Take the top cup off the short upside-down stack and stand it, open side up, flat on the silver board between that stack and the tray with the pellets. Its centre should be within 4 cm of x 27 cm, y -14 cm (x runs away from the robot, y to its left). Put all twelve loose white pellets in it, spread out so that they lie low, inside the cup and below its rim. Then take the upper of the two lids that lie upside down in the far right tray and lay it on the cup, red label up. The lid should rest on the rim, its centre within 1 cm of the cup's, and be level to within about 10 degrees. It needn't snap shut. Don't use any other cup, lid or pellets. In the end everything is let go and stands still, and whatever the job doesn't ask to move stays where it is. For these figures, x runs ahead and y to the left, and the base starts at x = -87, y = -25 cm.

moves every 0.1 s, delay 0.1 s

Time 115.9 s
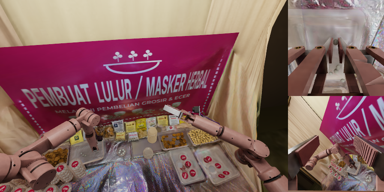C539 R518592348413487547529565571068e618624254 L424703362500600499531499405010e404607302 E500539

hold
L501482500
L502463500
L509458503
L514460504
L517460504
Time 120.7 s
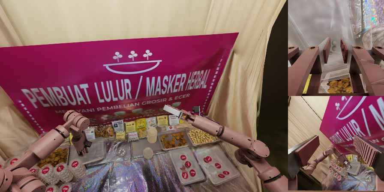C539 R518592348413487547529565571068e618624254 L410699354494600499496499400021e397615293 E500539

hold
hold
hold
L500501501
L500502502
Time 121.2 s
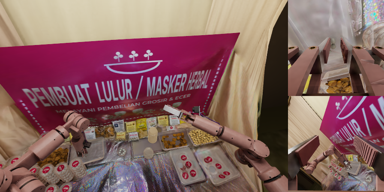C539 R518592348413487547529565571068e618624254 L409699354493600499495499400021e397615293 E500539

L501502502
L501501502
L501501502
L501502502
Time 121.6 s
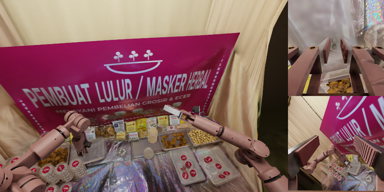C539 R518592348413487547529565571068e618624254 L409700355493600500495499400021e397615294 E500539

hold
L500502500
L501502500
L500503501
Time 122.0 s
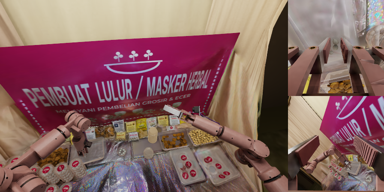C539 R518592348413487547529565571068e618624254 L410701356493600500495499400021e397615294 E500539

L500503501
L500502500
L501502500
L501503501
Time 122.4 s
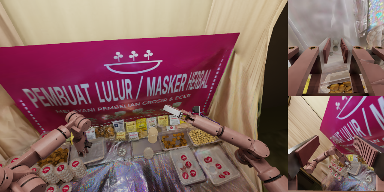C539 R518592348413487547529565571068e618624254 L410702356493600500495499400021e397614294 E500539

L500503501
hold
hold
hold
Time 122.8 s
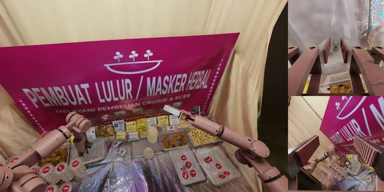C539 R518592348413487547529565571068e618624254 L410703356493600500495499400021e397614294 E500539

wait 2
L500500500500500500495
L500500500500500500495
L500500500500500500495
L500500500500500500491
L500500500500500500495
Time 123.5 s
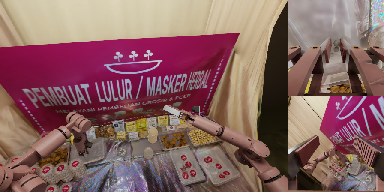C539 R518592348413487547529565571068e618624254 L410703356493600500495500400016e397614294 E500539

L500500500500500500493
hold
hold
hold
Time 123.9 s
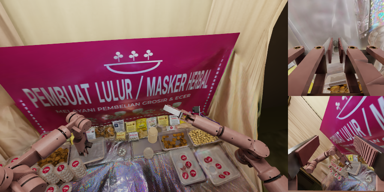C539 R518592348413487547529565571068e618624254 L410703356493600500495500400011e398614295 E500539

L504479501500500500505
L508458501
L522456506
L532462508
L537463508
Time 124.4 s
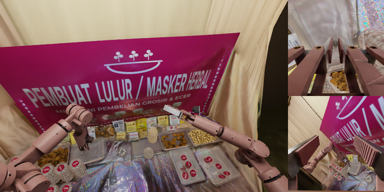C539 R518592348413487547529565571068e618624254 L416688357493600499496499400011e401612297 E500539

L537462508
L522478506
L507494503
hold
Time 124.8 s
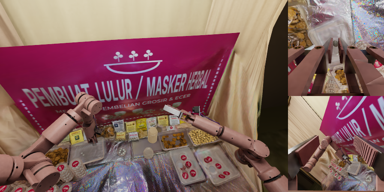C539 R518592348413487547529565571068e618624254 L428676359494600500495500400011e409607301 E500539

hold
hold
L501500500500498500500e501500500
L504503501501495499500e503501498
L508507502502491498500e505502496
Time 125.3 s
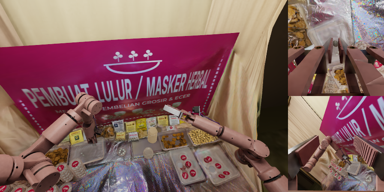C539 R518592348413487547529565571068e618624254 L428677359494600500497500400011e409607301 E500539

L513509503503487498500e508502494
L516511504504483498500e510503493
L519514503504480497500e511503491
L521515503504479496500e513504489
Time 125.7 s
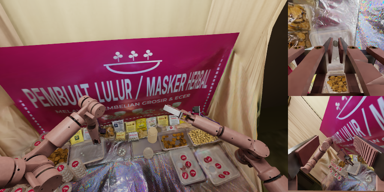C539 R518592348413487547529565571068e618624254 L434681361496600504520505402011e413608299 E500539

L523516503505477495500e514504488
L526516502505476495500e515504487
L526516500504476494500e515502487
L527514500504476493500e515502487
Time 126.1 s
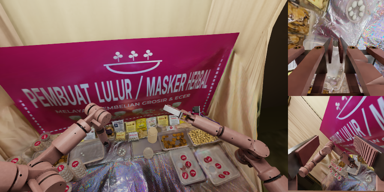C539 R518592348413487547529565571068e618624254 L444687363501599511553509416011e418609294 E500539

L527514499503476493500e515501488
L526513498503478493500e515500489
L525511498502480494500e513500489
L524509497502482494500e512499491
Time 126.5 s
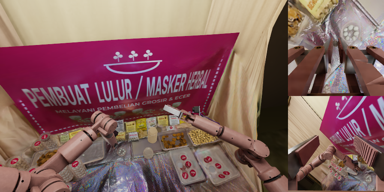C539 R518592348413487547529565571068e618624254 L454693363506598518580506440011e424610288 E500539

L521506498502485494500e510500490
L517506497501487495500e508499492
L512504498500491496500e506499495
L507503498500495498500e504499497
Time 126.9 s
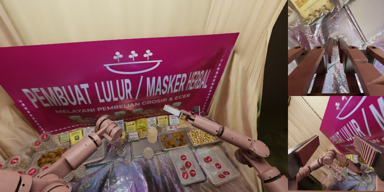C539 R518592348413487547529565571068e618624254 L462695362510597521591500458011e428610285 E500539

L503501499e501500498
hold
hold
hold
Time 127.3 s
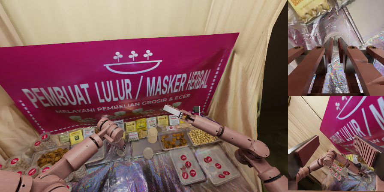C539 R518592348413487547529565571068e618624254 L464696362510597522592499461011e429610284 E500539

hold
L500500500500500500514
L500500500500500500512
L500500500500500500509
hold
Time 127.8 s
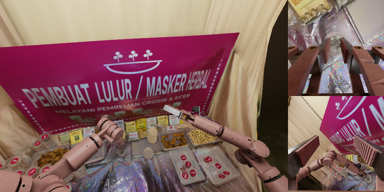C539 R518592348413487547529565571068e618624254 L464696362510597522592499461021e429610284 E500539

hold
hold
L484484495499492499500
L467469490498484499500
L463465489497481499500
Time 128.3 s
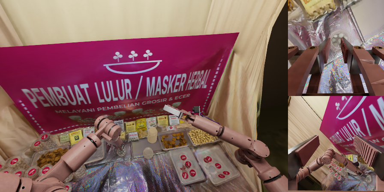C539 R518592348413487547529565571068e618624254 L459691360509597522595499469021e429611282 E500539

L463464489497481499500e490507498
L464463490498481499500e485508503
L462464490498482500500
L479479495499490500500
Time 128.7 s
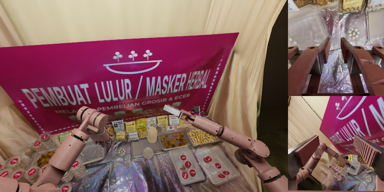C539 R518592348413487547529565571068e618624254 L442676355503598518600497497021e427613280 E500539

L496495500e496501503
Le496501502
hold
hold
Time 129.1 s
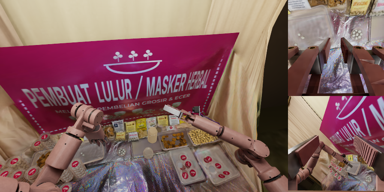C539 R518592348413487547529565571068e618624254 L440672355502598519600497503021e426613281 E500539

hold
L498502501499499500500e497500502
L494508502499495499500e491502504
L487515504498491499500e483505506
L481522504497487499500e476506509
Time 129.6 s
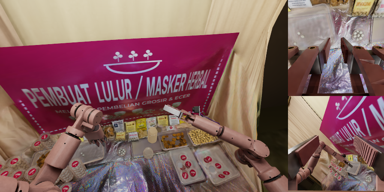C539 R518592348413487547529565571068e618624254 L438675355502598517600496509021e423614282 E500539

L474527504496483499500e470506511
L468530502494481499500e466505512
L463530500494478499500e463504513
L460528500494476499500e462503511
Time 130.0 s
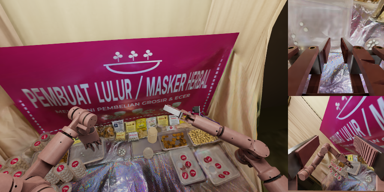C539 R518592348413487547529565571068e618624254 L427687356501599510593496535021e411616287 E500539

L458526498494477499500e464500510
L460521497495478500500e467499508
L465517497496480500500e471498507
L472512498497485500500e478497505
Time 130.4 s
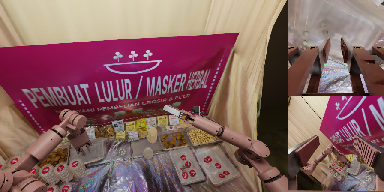C539 R518592348413487547529565571068e618624254 L411696356500600502576498565021e397616291 E500539

L482506499498491500500e487498503
L493502500499496500500e495499502
hold
hold
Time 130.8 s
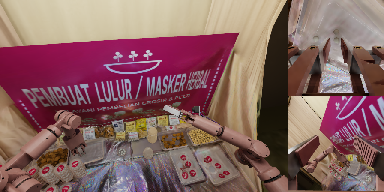C539 R518592348413487547529565571068e618624254 L405699355500600500568500574021e392616292 E500539

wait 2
L500501500
L500502500
L501502501
L501503501
L500502501
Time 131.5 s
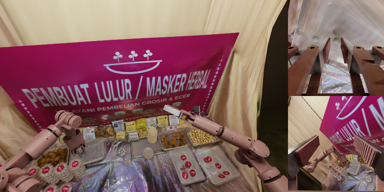C539 R518592348413487547529565571068e618624254 L405700355500600500567500574021e392615292 E500539

L500502500
L501503500
L500503500
L500503500
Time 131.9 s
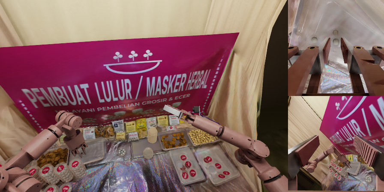C539 R518592348413487547529565571068e618624254 L405701355500600500567500574021e392615293 E500539

L500503500
L500503500
L501503500
L501502500
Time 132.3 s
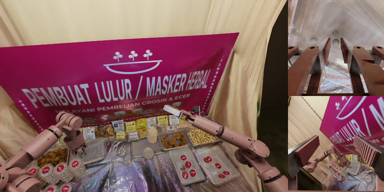C539 R518592348413487547529565571068e618624254 L405702355500600499567500574021e392615293 E500539

L500501500
hold
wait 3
L500501500500501500495
L500500500500501500495
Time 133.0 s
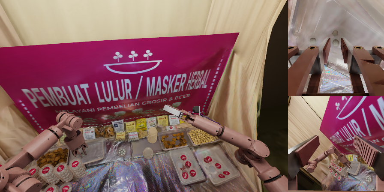C539 R518592348413487547529565571068e618624254 L405703355500600500568500574021e392615293 E500539

L500500500500500501490
L500500500500500500491
L501500500500500500492
hold
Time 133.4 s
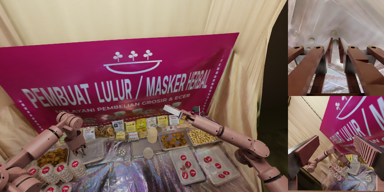C539 R518592348413487547529565571068e618624254 L405703355500600500568500574012e392615293 E500539

hold
hold
L504479500500500500505
L508458501
L522456506
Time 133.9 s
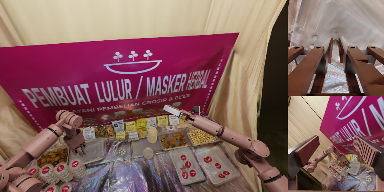C539 R518592348413487547529565571068e618624254 L406697355500600499568501573011e393615294 E500539

L533461507
L538463508
L537463508
L522478506
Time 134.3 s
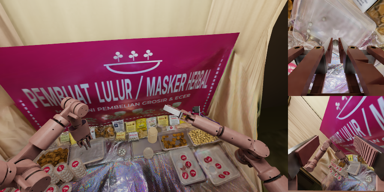C539 R518592348413487547529565571068e618624254 L419680357500600499568501574011e400611298 E500539

L507493503
hold
hold
hold
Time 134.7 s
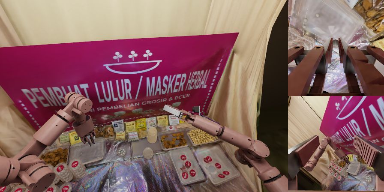C539 R518592348413487547529565571068e618624254 L423676358500600500568500573011e404610300 E500539

L506506502502504500500e501502498
L523518506506516501500e504506493
L545532507510529502500e508509488
L565539502512538501500e511511484
L574537492512540500500e512511482
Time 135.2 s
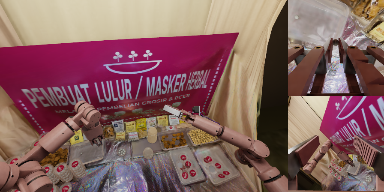C539 R518592348413487547529565571068e618624254 L437685361501599512587494549011e405612296 E500539

L569530486510535499500e510509483
L547518487506522498500e507506489
L518507493502508499500e502503495
L503501498
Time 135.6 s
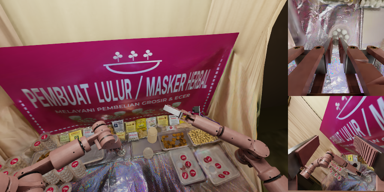C539 R518592348413487547529565571068e618624254 L461696357510597522599488509011e409615291 E500539

hold
hold
hold
L500500500500500500514
L500500500500500500511
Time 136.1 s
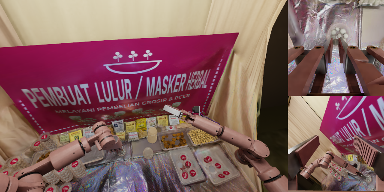C539 R518592348413487547529565571068e618624254 L461696357510597522599488508013e409616290 E500539

L500500500500500500508
hold
hold
hold
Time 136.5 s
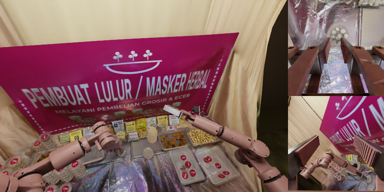C539 R518592348413487547529565571068e618624254 L461696357510597522599488508021e409616290 E500539

L484484495498492501500
L468469491496484501500
L463464490496482500500
L463464489496482501500
L464464490496482501500
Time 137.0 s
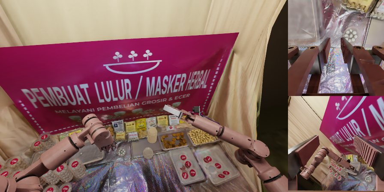C539 R518592348413487547529565571068e618624254 L448683353504598518595491530021e407617289 E500539

L464463490496482501500
L479478495497489500500
L496494501
hold
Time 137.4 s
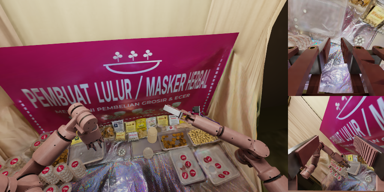C539 R518592348413487547529565571068e618624254 L436672350499599513587494548021e407616289 E500539

hold
hold
L493507503499499500500e496501500
L475524509497495501500e486500504
L452543514494489502500e474498508
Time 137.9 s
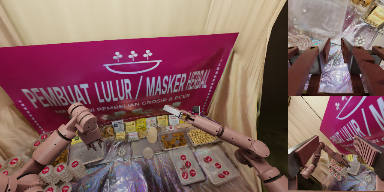C539 R518592348413487547529565571068e618624254 L434675351499599512587495550021e405616290 E500539

L434552516492484500500e468496511
L429549513493482498500e468494511
L438539509495483498500e472494509
L459524504497488498500e482495506
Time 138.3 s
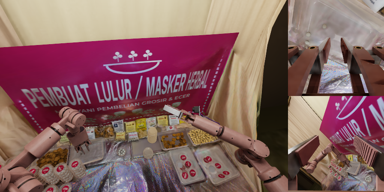C539 R518592348413487547529565571068e618624254 L408695357499600502573500568021e394615293 E500539

L483508502499495499500e493498503
L497501501
hold
hold
